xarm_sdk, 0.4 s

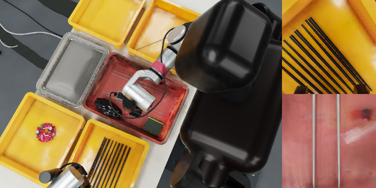R 256 40 29, 1 1 -100, 3 -100 0, 42. L 326 412 154, 0 0 -100, 83 -56 0, 44. Camera 166 204 1104, 9 -20 -97, -91 -42 0
right.set_servo_cartesian([256.3, 40.2, 29.0, -179.7, -0.5, 1.8])
right.set_gripper_position(796)
left.set_servo_cartesian([326.2, 412.0, 154.0, -179.9, 0.1, 56.0])
left.set_gripper_position(845)

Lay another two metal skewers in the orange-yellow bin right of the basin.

right.set_servo_cartesian([255.4, 39.8, 15.7, -179.8, -0.4, 1.7])
right.set_gripper_position(807)
left.set_servo_cartesian([326.1, 411.9, 154.0, -180.0, 0.1, 56.0])
left.set_gripper_position(850)
